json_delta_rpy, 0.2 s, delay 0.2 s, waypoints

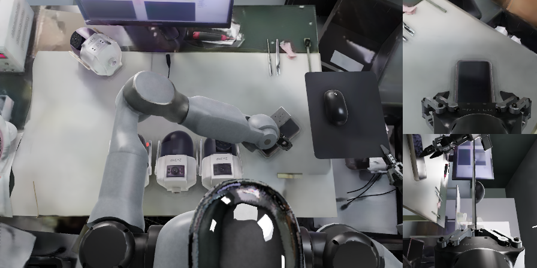R 308 -485 214, 90 44 0, 0 0 100, 2. L 416 -219 38, 30 -37 -88, -77 -64 0, 101. Camera -15 49 1288, 32 0 -95, 1 -100 0

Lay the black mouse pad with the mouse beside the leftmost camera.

{"right": {"position": {"x": 0.5, "y": -0.8, "z": 0.1}, "rotation": {"roll": 0.0, "pitch": 0.6, "yaw": 0.1}, "grip": 0.00}, "left": {"position": {"x": 7.9, "y": 10.2, "z": 46.6}, "rotation": {"roll": -0.1, "pitch": -0.1, "yaw": 0.0}, "grip": 1.00}}
